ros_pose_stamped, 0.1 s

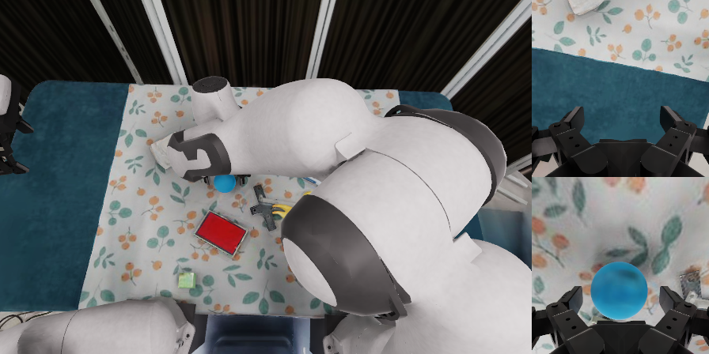R 382 127 40, -26 -2 -96, 6 -100 1, 85. L 333 509 275, 0 0 -100, -97 -24 0, 85. Camera 88 7 851, 36 1 -93, 7 -100 2
right_pose: {position: {x: 0.3818, y: 0.1268, z: 0.0401}, orientation: {x: 0.991, y: 0.031, z: -0.132, w: 0.008}}
right_gripper: {position: 0.0847}
left_pose: {position: {x: 0.3330, y: 0.5085, z: 0.2753}, orientation: {x: 0.788, y: -0.616, z: -0.002, w: 0.001}}
left_gripper: {position: 0.0850}

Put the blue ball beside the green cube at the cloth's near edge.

right_pose: {position: {x: 0.3828, y: 0.1289, z: 0.0350}, orientation: {x: 0.990, y: 0.037, z: -0.133, w: 0.004}}
right_gripper: {position: 0.0446}
left_pose: {position: {x: 0.3331, y: 0.5086, z: 0.2753}, orientation: {x: 0.788, y: -0.616, z: -0.002, w: 0.001}}
